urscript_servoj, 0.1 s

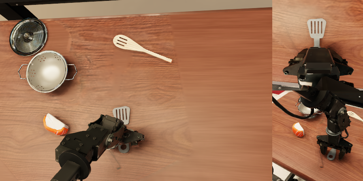R joints -17 0 46 2 44 -27, 213 -72 13, 3 -1 -100, 11 -99 1, 43. Camera 150 -249 724, 23 20 -95, 3 -98 -20
servoj([-0.3039, -0.0065, 0.7994, 0.0389, 0.7727, -0.4702])
rq_move(46)

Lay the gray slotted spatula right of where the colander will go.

servoj([-0.2984, -0.0022, 0.8008, 0.0479, 0.7729, -0.4721])
rq_move(240)
